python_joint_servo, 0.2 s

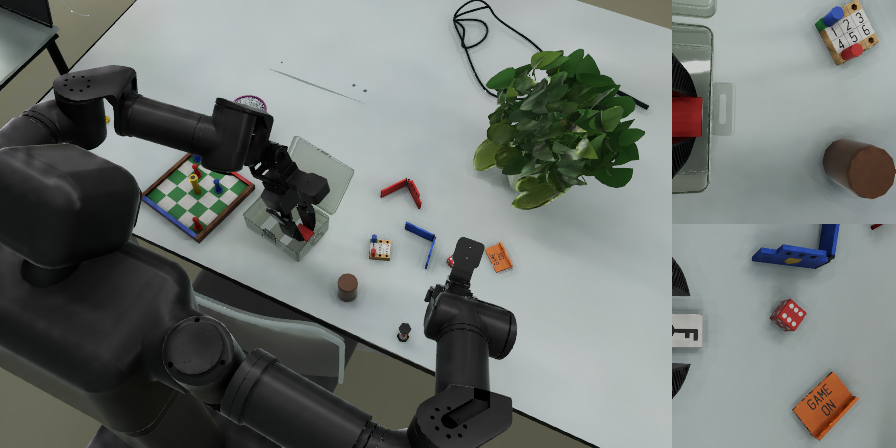R joints 80 -86 -60 -108 -92 36 -9, 415 -471 49, 50 6 -86, 11 -99 -1, 45. L joints -82 8 -95 -86 39 55 -41, 422 -124 52, -6 -34 -94, -98 18 0, 27. Camera -166 -492 1236, 46 23 -86, 44 -90 0
right.servo_j([1.396, -1.510, -1.045, -1.883, -1.606, 0.625, -0.164])
right.gripper.move(0.045)
left.servo_j([-1.433, 0.148, -1.662, -1.497, 0.685, 0.961, -0.708])
left.gripper.move(0.027)

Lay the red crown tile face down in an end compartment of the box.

right.servo_j([1.412, -1.536, -1.022, -1.861, -1.610, 0.591, -0.164])
right.gripper.move(0.044)
left.servo_j([-1.415, 0.140, -1.672, -1.475, 0.677, 0.945, -0.705])
left.gripper.move(0.017)
